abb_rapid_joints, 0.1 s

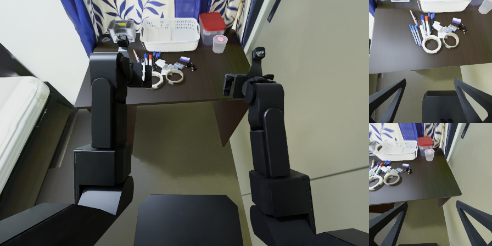R joints -12 0 6 -107 2 -6 62, 605 -173 177, 83 -1 -55, -1 -100 0, 99. L joints 22 -1 -2 103 1 2 -89, 607 198 181, 58 0 -82, 0 -100 0, 99. Torso joints 63. Base. Camera 220 24 553, 50 0 -86, 0 -100 0
T_ROB_R: MoveAbsJ [-11.7,-0.3,6.4,-106.8,2.5,-6.3,62.2], vmax, fine, tool0;
T_ROB_R: g_MoveTo 99.3;
T_ROB_L: MoveAbsJ [21.9,-1.5,-1.9,102.7,1.3,2.2,-89.2], vmax, fine, tool0;
T_ROB_L: g_MoveTo 99.2;
Set_torso [63.3];
Set_base [0.0,0.0,0.0];

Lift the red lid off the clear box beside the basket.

T_ROB_L: g_MoveTo 98.9;
Set_base [10.1,2.0,-0.2];
